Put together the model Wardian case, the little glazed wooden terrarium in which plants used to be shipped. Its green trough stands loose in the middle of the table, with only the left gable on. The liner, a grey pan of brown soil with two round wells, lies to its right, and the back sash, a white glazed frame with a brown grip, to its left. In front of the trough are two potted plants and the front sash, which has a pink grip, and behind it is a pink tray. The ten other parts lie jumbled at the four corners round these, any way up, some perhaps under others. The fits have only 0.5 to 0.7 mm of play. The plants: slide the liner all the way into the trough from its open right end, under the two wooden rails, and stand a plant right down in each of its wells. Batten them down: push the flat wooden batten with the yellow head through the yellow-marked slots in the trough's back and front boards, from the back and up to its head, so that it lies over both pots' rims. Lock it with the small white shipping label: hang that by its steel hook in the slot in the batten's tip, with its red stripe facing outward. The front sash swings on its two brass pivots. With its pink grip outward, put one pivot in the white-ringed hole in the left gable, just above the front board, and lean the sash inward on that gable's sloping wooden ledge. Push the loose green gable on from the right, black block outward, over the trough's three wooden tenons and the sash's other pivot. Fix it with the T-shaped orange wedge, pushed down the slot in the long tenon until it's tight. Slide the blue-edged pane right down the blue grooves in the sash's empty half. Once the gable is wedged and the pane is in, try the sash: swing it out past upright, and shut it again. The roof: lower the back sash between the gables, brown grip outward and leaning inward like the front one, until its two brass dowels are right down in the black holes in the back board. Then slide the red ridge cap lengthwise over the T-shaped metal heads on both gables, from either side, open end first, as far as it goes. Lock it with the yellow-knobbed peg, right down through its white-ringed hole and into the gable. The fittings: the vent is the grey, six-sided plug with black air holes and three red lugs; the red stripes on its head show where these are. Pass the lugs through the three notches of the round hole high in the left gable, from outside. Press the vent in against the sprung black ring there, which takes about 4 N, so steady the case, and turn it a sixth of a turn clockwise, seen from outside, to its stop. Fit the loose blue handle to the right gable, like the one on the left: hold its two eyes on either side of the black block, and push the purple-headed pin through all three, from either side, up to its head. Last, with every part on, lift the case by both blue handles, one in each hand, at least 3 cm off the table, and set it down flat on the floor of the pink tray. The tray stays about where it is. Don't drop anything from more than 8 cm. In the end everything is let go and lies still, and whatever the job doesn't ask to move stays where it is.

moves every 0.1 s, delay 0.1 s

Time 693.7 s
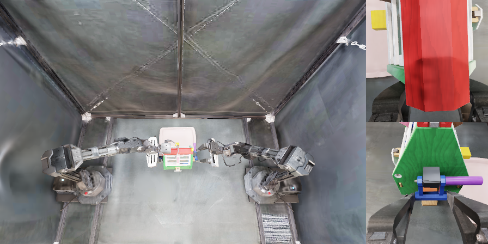C564 R519784335410544496495500600044 L472782333543590504504502400046

R496496536 L501498535499500500490
R497495531 L501498530
R496495535 L502498533
R496497537 L501500536
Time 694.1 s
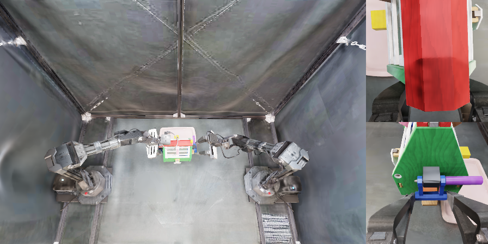C564 R518785345411544496496501600044 L471782343542590503503502400046

R497496532 L502499531
R496496534500502502490 L502500533
R495498536 L502502535
R496498531500502502490 L502501531
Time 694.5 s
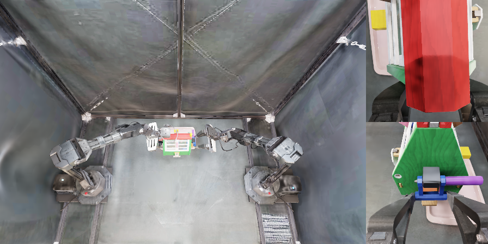C564 R517786355411545496496501600044 L470784353542591503503502400046

R497500529500502503490 L503504527
R497503525500501503490 L503505524500500498490
R496502524501501503490 L503507524
R497501522501501503490 L504505520
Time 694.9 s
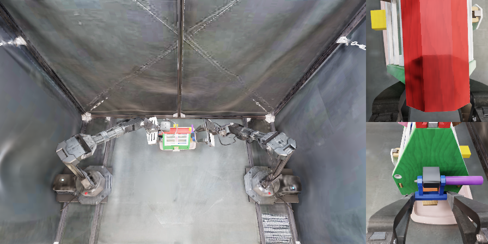C564 R517789363411545496497502600044 L469787362542591503503502400046

R497500517501501503490 L504505515
R498501512501501503490 L504504511
R498501509501501503490 L504504508
R498499509501501503490 L504504507
